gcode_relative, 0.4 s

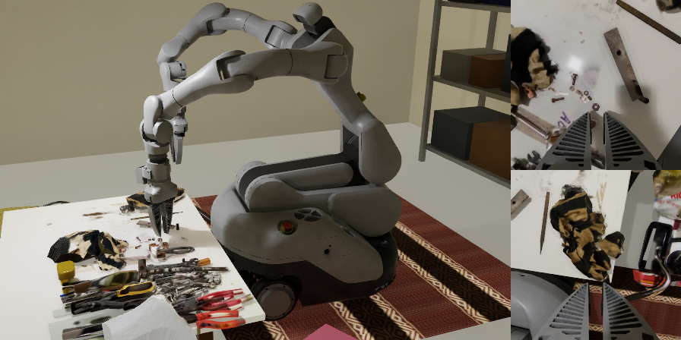R 431 -245 143, 0 0 -100, 25 -97 0, 21. L 533 141 39, 0 1 -100, -82 -57 0, 22. Base. Camera 670 1800 844, -24 -91 -34, -97 26 0

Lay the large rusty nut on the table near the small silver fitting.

T1 G91 G1 X-0.7 Y0.2 Z0.0 A0.0 B0.0 C0.0 S22.6
T2 G91 G1 X8.2 Y-9.0 Z-12.2 A-0.3 B-0.2 C0.1 S23.6
